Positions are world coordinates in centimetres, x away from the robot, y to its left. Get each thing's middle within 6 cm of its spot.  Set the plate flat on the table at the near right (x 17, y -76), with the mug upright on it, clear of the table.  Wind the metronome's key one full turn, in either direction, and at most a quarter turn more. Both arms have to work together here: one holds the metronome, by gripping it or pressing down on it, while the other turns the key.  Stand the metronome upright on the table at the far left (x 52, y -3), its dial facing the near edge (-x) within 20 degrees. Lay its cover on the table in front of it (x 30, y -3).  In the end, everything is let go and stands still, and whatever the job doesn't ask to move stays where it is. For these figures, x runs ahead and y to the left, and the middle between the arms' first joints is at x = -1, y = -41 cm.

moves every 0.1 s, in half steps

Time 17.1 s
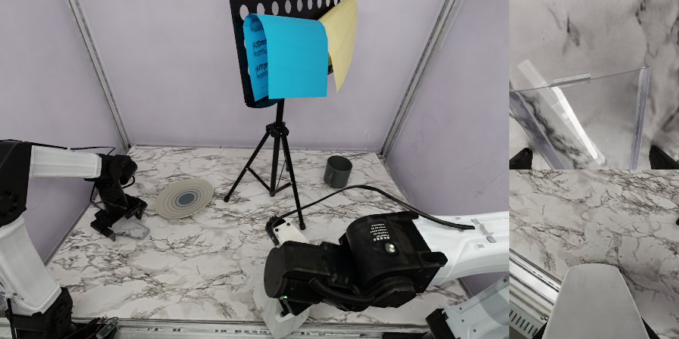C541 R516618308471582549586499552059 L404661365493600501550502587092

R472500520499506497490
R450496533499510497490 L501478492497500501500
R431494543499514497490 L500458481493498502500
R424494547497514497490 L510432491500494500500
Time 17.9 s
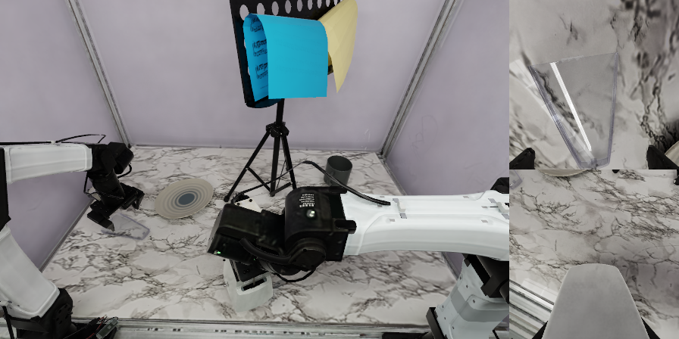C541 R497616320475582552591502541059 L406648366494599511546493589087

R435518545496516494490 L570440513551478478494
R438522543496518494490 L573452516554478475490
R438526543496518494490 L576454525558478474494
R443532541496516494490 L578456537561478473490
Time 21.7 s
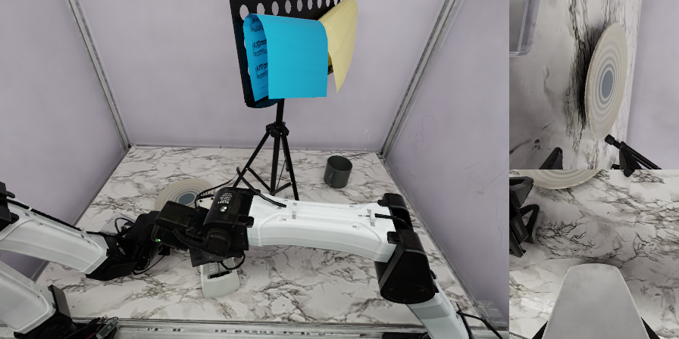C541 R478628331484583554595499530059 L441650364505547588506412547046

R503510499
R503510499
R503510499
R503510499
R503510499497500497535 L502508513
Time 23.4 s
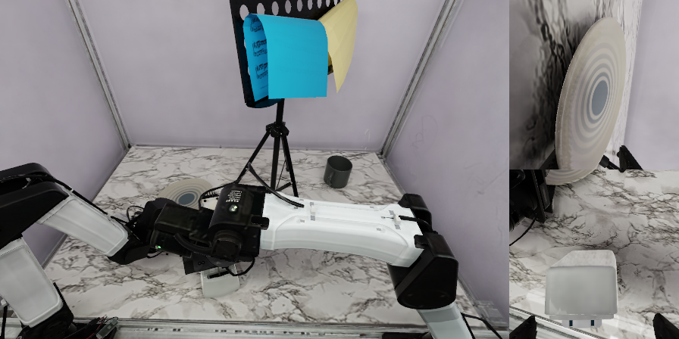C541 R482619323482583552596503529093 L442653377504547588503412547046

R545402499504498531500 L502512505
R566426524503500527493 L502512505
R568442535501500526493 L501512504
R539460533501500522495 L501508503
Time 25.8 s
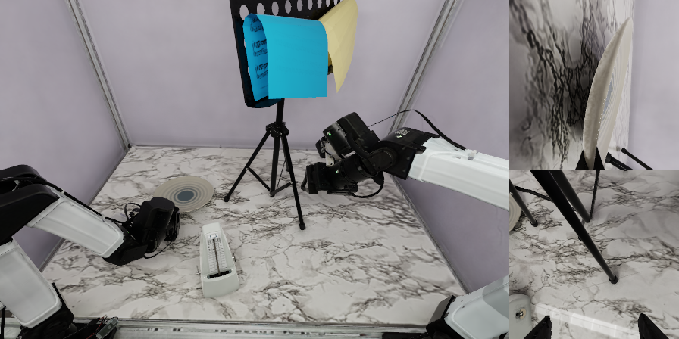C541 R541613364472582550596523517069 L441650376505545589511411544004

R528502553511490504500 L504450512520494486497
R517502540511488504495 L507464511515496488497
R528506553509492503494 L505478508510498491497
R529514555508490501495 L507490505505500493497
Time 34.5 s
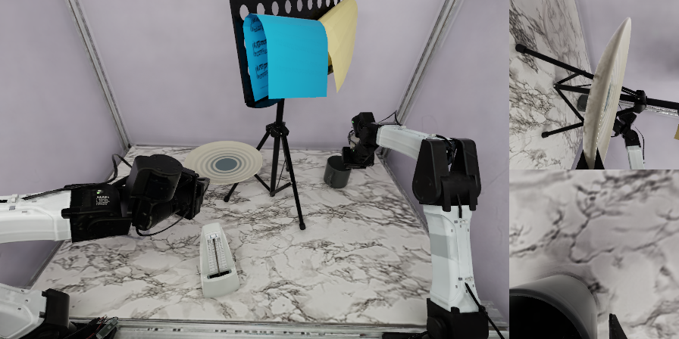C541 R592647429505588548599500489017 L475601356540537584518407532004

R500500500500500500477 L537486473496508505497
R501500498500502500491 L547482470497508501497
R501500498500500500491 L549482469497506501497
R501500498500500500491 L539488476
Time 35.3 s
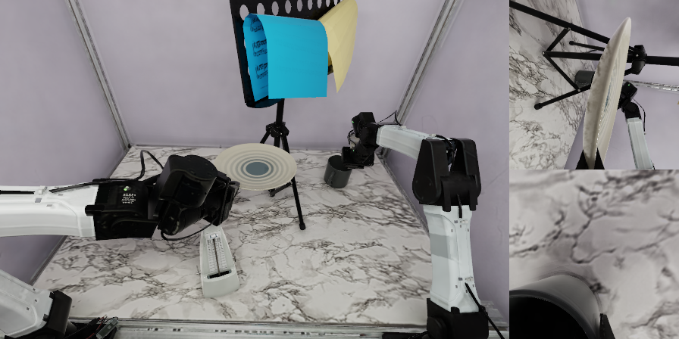C541 R592647429505588548599500490010 L494597347549537579522407530004

R499486496 L581510465499504497497
R500472494 L579512471499502496497
R500450489 L575512474500502494497
R499430485 L577514475501502492497
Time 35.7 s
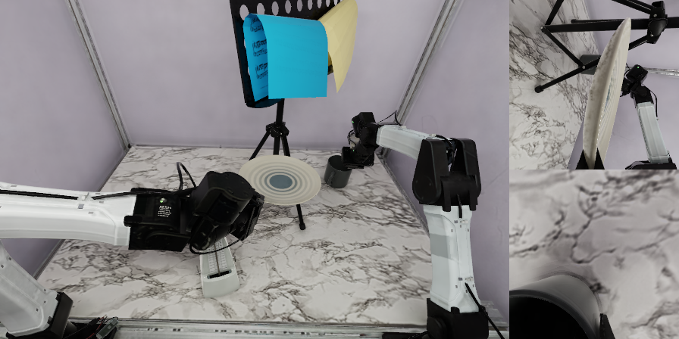C541 R592647429505588548599500490010 L506601343552539576526408530004

R498416482 L577516475501504492497
R498402482 L577516475502504490497
R496404492506502500491 L577520475502506490497
R496404505513502500491 L577520475502508490497
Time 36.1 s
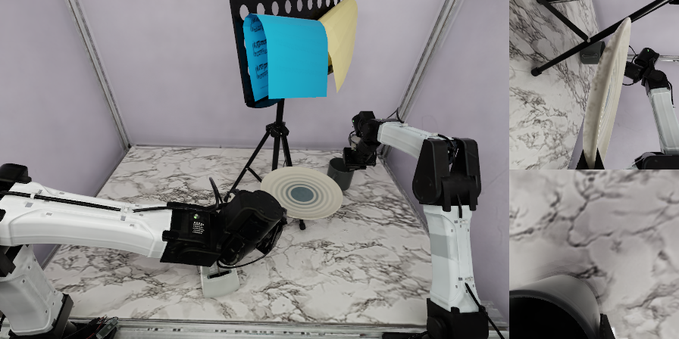C541 R592646424505591540599499490010 L520608338556539573527408528004

R496408511516502502491 L577522475501510492497
R498412516518502502491 L578524473501512492497
R498412516519502500491 L579526469500514494497
R496412518521502501491 L582530468500518494497
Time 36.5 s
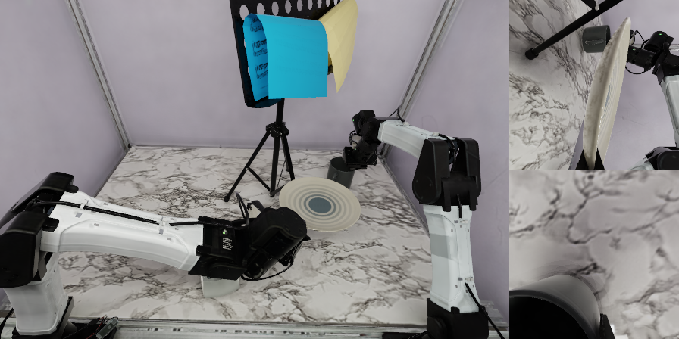C541 R592645424505592540599498490010 L531615336560538571527408527004

R496416518521502501491 L582534466500520494497
R499428515516502502491 L581536465500522494497
R500448511513502500491 L581538465499524496497
R502476507506502500491 L581536465499524496497
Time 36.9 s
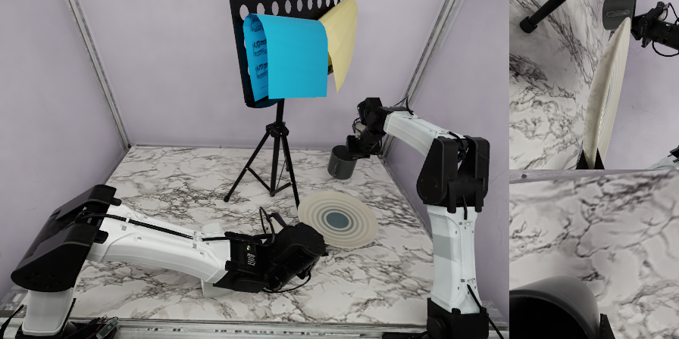C541 R592633427505587548599500490010 L542625333565539566530408525004

R503508499 L581536463500524494497
R501522498 L581536463500526494497
R501524498 L579538463500526494497
R501524498 L579538463499526496497
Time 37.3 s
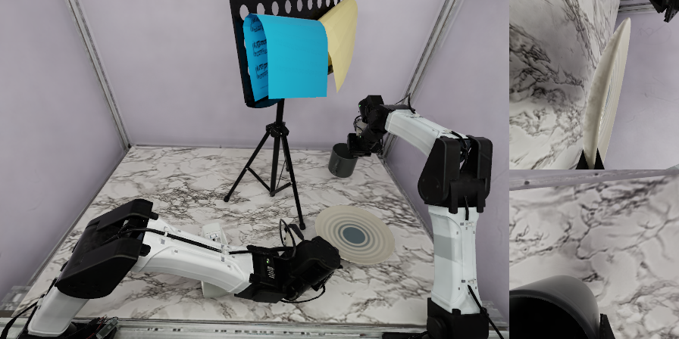C541 R592632427505587549599500489010 L553635330570540559533408522004

R499524497 L579536463499526496497
R499524497 L579536463499526496497
R501522498 L573536463497524497497
R499522497 L564534466496522499497
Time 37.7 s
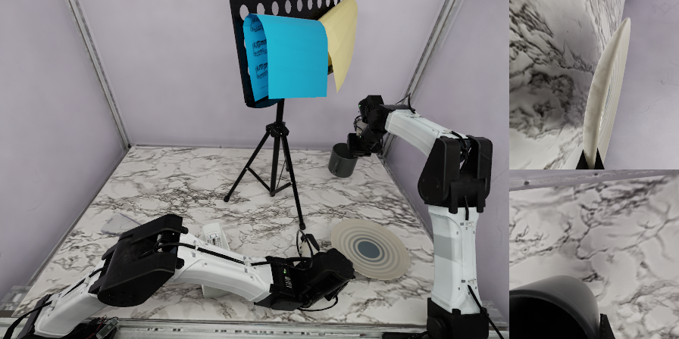C541 R592632427505587549599500489010 L562643328574540554535409520004

R499522497 L549524469496518499497
R501522498 L535520472496514501497
R500518500 L526516475494512504497
R500512500 L519514477494510504497
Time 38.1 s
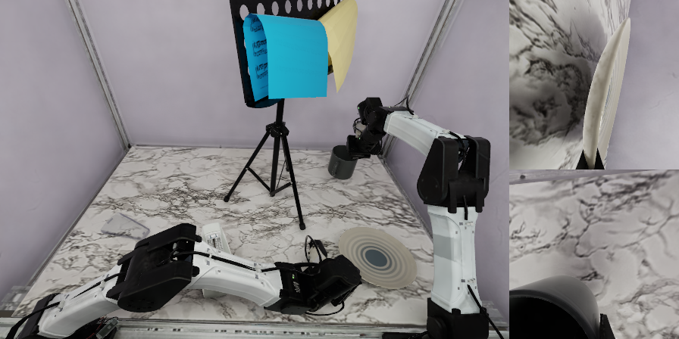C541 R592634426506588547599500489010 L568650326576542549537409520004

R500506500 L514516479494508506497
L509516482494506506497
R499496502 L506512483494506506497
R499494504 L504510482492506505497
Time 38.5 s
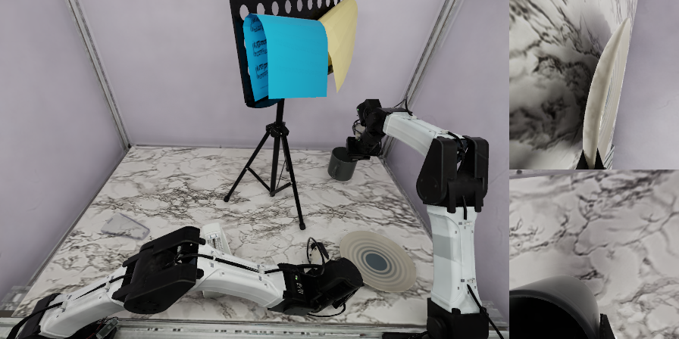C541 R593635426506588546599500489010 L569653326575544548540411520004

R499494504 L504506482492506504497
R499494504 L505504485492504504497
R499494502 L505510485492504504497
R499494502 L503512486492504504497
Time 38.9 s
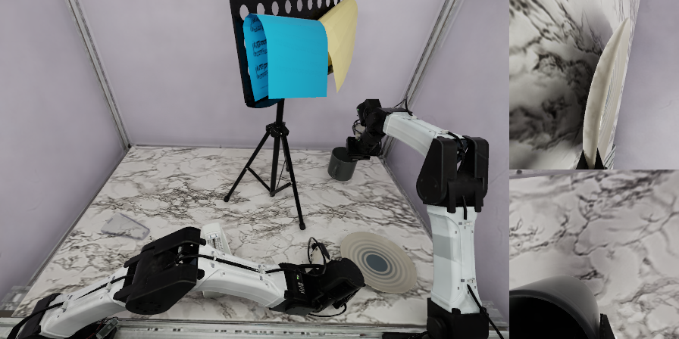C541 R593635426506588546599500489010 L569653326575545548540411521004

R499494502 L503514486492504505497
R499494502 L501514485492504505497
R499494502 L501514485492504505497
R499494502 L498514487494504506497
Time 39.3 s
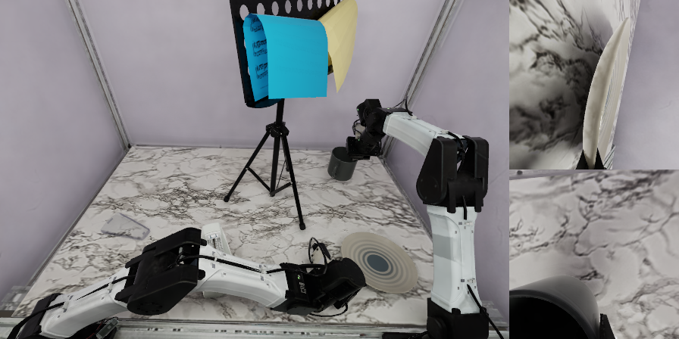C541 R593635426506588547599500489010 L570653326575545547540411521004

R499494502 L497514486494504506497
R499494502 L497514486494504506497
R499496502 L497514486494504506497
R499494502 L497514486494504506497
R499496502 L496514488495504507497
R499496502 L496514488498504506497
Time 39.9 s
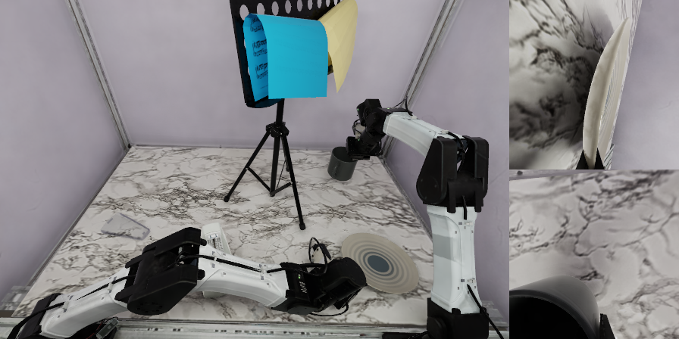C541 R593635426506588547599500489010 L570653325576546547540411523004

R499496502 L495514490498504506497
R499496502 L495514492498504506497
R499496502 L495514492500502506497
R499496502 L495514492500502506497
R499496502 L495514492500502506497
R499496502 L494514494500502506497
R500496500 L494512494500502506497
R500496500 L494512494500502506497
R499496502 L496512494500502506497
R499496502 L496512494
R500496500 L495512496
R500496500 L495512496
R500496500 L494510498
R499496502 L494510498
L496510499
L496510499
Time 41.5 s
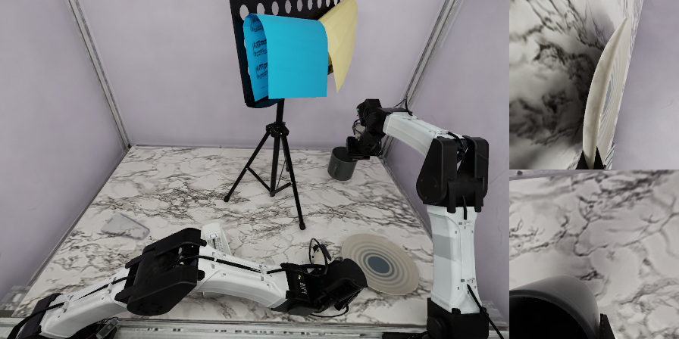C541 R593635426506588547599500489010 L570653325576547546540412523004

L496510499501502504539
L496508499501502504539
L499500502501500498531
L503486514501496492500
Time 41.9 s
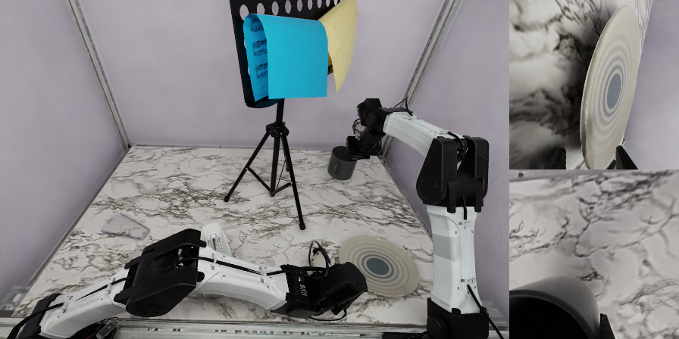C541 R592635426506588547599500489010 L569656322574551543546414522041

L505486517501494492500
L505486517501494492500
L505486517501494492500
R493496485502484501491 L495482509500494489500
R485490471504468501491 L485478501500494487500
R481488440504452501491 L472478494500494487500
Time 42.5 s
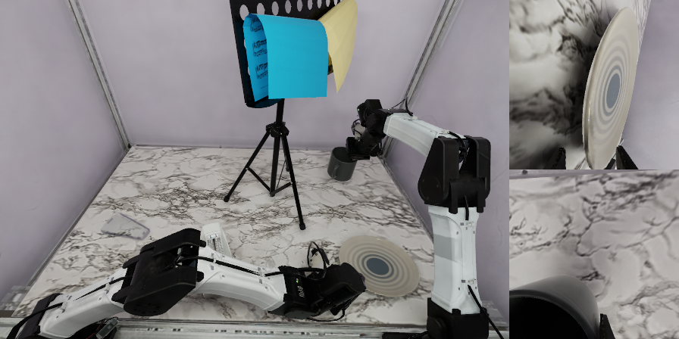C541 R592636425503588547600499495010 L568656322575549543544413522041

R480478414501444503491 L464478487501494492500
R482472432503454503491 L476478489500494494500
R488470434505454504491 L471476485502494494500
R490482428503452503491 L466472483501494496500
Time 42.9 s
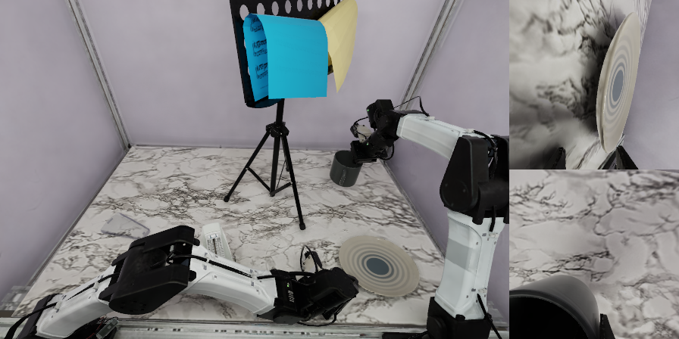C541 R589630415493587549599499516010 L563656319576549543544413522041

R490504428497458503491 L466472488501494496500
R488506415494456504491 L457462484502492501500
R485502412496452505491 L450452484503492503500
R485508418494458506491 L457450491503490503500
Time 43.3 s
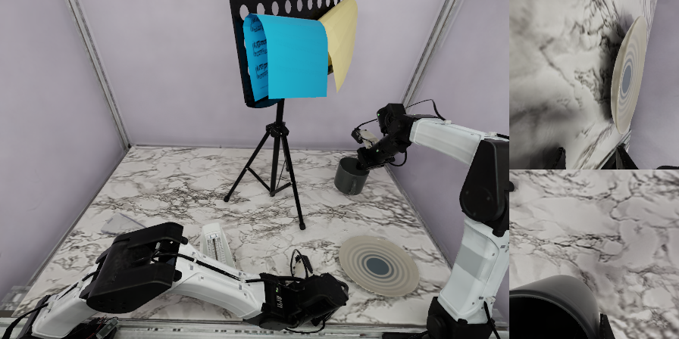C541 R589629405485587546594499534010 L555656315573553542549416522041

R485504412494454506491 L447444494505490510500
R481506406494450506491 L441438500507488517500
R483516413489458507491 L444450507507488515500
R481520400487454506491 L435446508509486522507
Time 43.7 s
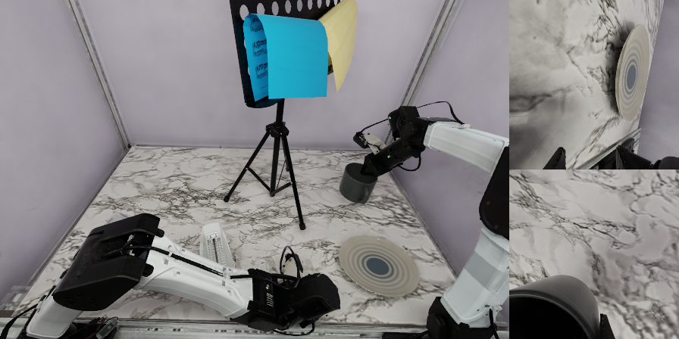C541 R589627397477587545587497550010 L547651313567560544557420521042

R479520393488450509491 L426446510511486527507
R482526404487458508491 L435460510510486525505
R482528391484456509491 L428454510511486527505
R478526390486450510491 L424448511513486530505
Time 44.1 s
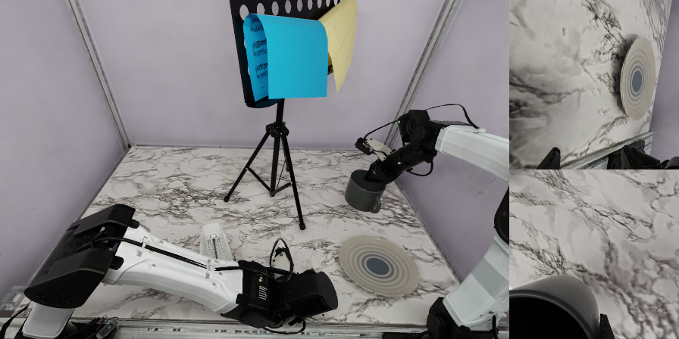C541 R588626387471586541576495565010 L538647313557567546567429520051

R478530401486458510491 L438458512511486523500
R476532389483454511491 L435444510511486523500
R474532384483450511491 L435430510511486521500
R473538369481444510491 L426418510511484521508
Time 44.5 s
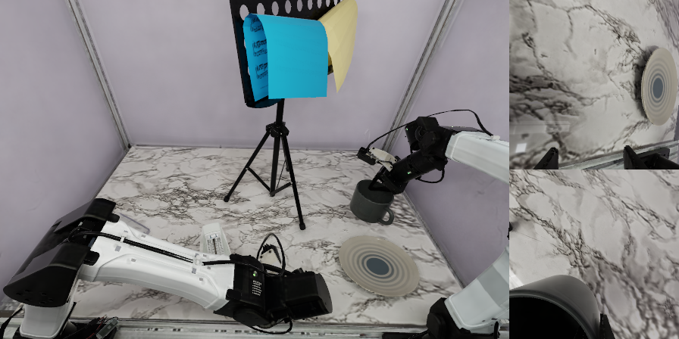C541 R588627377465587535562494578010 L528645312545575549578440521054

R473540356479440511491 L423406508510482520508
R473540356481440512491 L421404506508480518509
R471540358481440512491 L419410507507480517505
R471550368481446512491 L415416505505480515507
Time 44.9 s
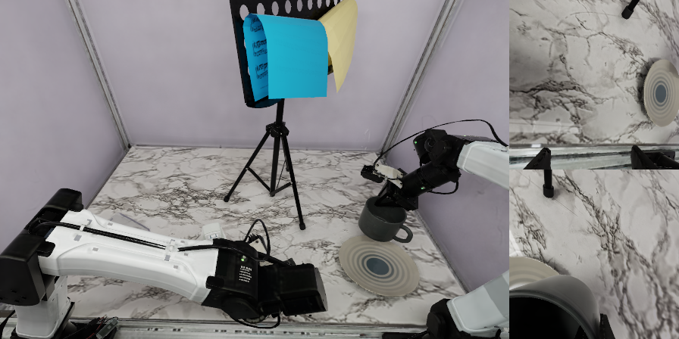C541 R587629364460588525541492591010 L518634311534579551582449524064

R471558379483450513491 L413420507505480515505
R475570404480466514491 L416416510506480513507
R479574424479480516491 L417414511506482513505
R479568441477490517491 L417416517507486515508
